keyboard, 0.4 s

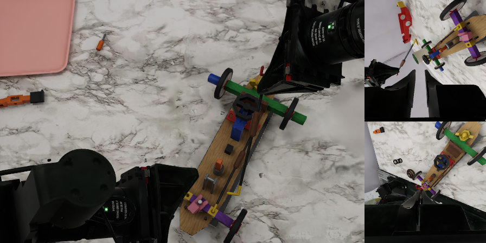R 96 434 252, -49 81 32, 86 50 6, 3. L -20 483 126, 81 57 13, -57 82 2, 17. Camera 697, -5 91 41, 100 5 0

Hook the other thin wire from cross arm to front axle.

R> a14 f65 w19 k25 e12 j6 x3 L> d19 r16 w23 k5 q21 l5 z7
